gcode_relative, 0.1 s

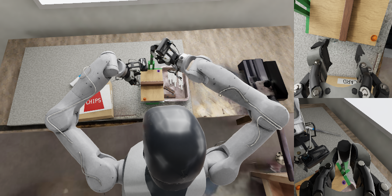R 542 4 359, 60 78 -19, 80 -56 21, 24. L 480 94 165, 8 -49 -87, -99 -16 0, 50. Camera 57 57 1015, 34 -1 -94, -6 -100 -1

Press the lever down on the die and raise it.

T1 G91 G1 X14.7 Y0.0 Z2.0 A2.0 B2.3 C-1.4 S23.5
T2 G91 G1 X1.2 Y-15.8 Z-7.2 A0.1 B0.0 C-3.3 S50.4
